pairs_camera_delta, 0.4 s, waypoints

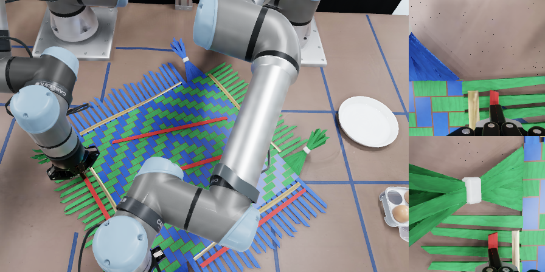R -320 101 821, -6 50 86, 81 -48 33, 0. L -144 315 711, -7 53 85, -81 46 -36, 1. Camera 802, 6 -50 -87

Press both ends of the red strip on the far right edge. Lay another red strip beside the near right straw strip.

R: position x=+1 y=+1 z=-1 rotation rx=+0.1 ry=+0.0 rz=+0.0 grip=+1 | L: position x=+0 y=-1 z=-1 rotation rx=+0.1 ry=+0.0 rz=+0.0 grip=-1
